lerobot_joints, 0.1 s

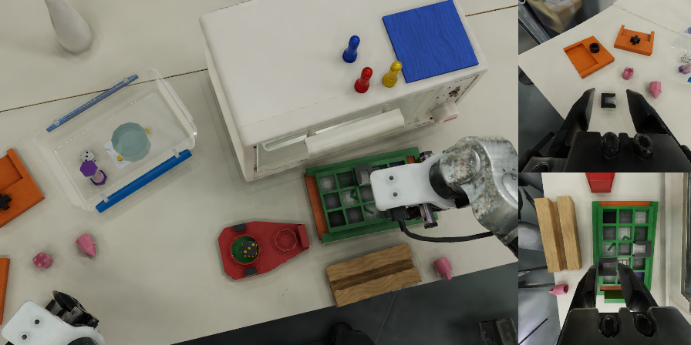R joints -53 -77 45 2 21 19 73, 259 -202 53, -1 38 -93, 100 -1 -1, 25. L joints 11 57 -2 -45 -84 11 80, 221 280 54, 61 51 -61, 64 -76 1, 42. Camera 142 16 819, 25 -5 -97, -21 -98 0
{"right_j1.pos": -53.4, "right_j2.pos": -77.1, "right_j3.pos": 45.3, "right_j4.pos": 1.5, "right_j5.pos": 20.7, "right_j6.pos": 18.8, "right_j7.pos": 73.1, "right_grip.pos": 30, "left_j1.pos": 10.6, "left_j2.pos": 57.3, "left_j3.pos": -2.0, "left_j4.pos": -44.7, "left_j5.pos": -83.7, "left_j6.pos": 10.7, "left_j7.pos": 80.1, "left_grip.pos": 51}

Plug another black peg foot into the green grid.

{"right_j1.pos": -53.6, "right_j2.pos": -77.0, "right_j3.pos": 45.1, "right_j4.pos": 2.1, "right_j5.pos": 20.8, "right_j6.pos": 18.5, "right_j7.pos": 73.0, "right_grip.pos": 0, "left_j1.pos": 11.3, "left_j2.pos": 57.2, "left_j3.pos": -2.1, "left_j4.pos": -44.5, "left_j5.pos": -83.3, "left_j6.pos": 10.6, "left_j7.pos": 80.1, "left_grip.pos": 52}
